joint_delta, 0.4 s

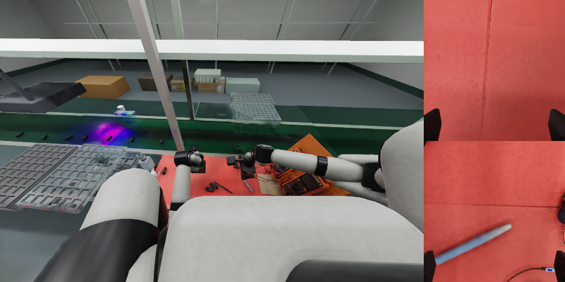R joints -30 48 -64 -117 -17 55 -52, 400 -109 97, 1 12 -99, 100 -4 1, 82. L joints 25 5 -5 -136 15 90 20, 416 156 102, 37 0 -93, 0 -100 0, 73. Torso joints 699. Base. Camera 62 61 694, 69 0 -72, 0 -100 0

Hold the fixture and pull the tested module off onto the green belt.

R500500500500500500500499 L500500500500500500500501 B520498502
